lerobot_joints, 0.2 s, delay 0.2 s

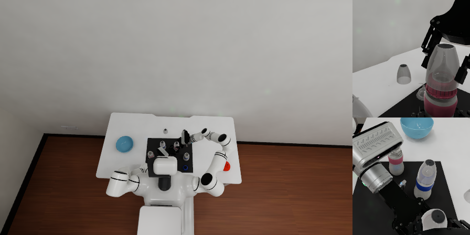R joints 67 75 -5 65 -2 34 -114, 356 -63 128, 2 63 -78, 100 0 3, 43. L joints -17 -127 150 43 -42 26 15, 354 -59 46, 66 -64 -40, -70 -72 0, 47. Camera -120 -47 1480, 47 0 -88, 1 -100 1
{"right_j1.pos": 67.0, "right_j2.pos": 75.4, "right_j3.pos": -4.7, "right_j4.pos": 65.2, "right_j5.pos": -1.5, "right_j6.pos": 34.3, "right_j7.pos": -114.5, "right_grip.pos": 70, "left_j1.pos": -16.9, "left_j2.pos": -127.1, "left_j3.pos": 150.0, "left_j4.pos": 42.8, "left_j5.pos": -42.0, "left_j6.pos": 26.4, "left_j7.pos": 14.6, "left_grip.pos": 76}

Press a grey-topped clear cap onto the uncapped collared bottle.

{"right_j1.pos": 65.4, "right_j2.pos": 77.7, "right_j3.pos": -4.1, "right_j4.pos": 62.5, "right_j5.pos": -1.9, "right_j6.pos": 34.5, "right_j7.pos": -115.9, "right_grip.pos": 0, "left_j1.pos": -16.8, "left_j2.pos": -127.0, "left_j3.pos": 149.9, "left_j4.pos": 42.9, "left_j5.pos": -42.1, "left_j6.pos": 26.1, "left_j7.pos": 14.8, "left_grip.pos": 5}
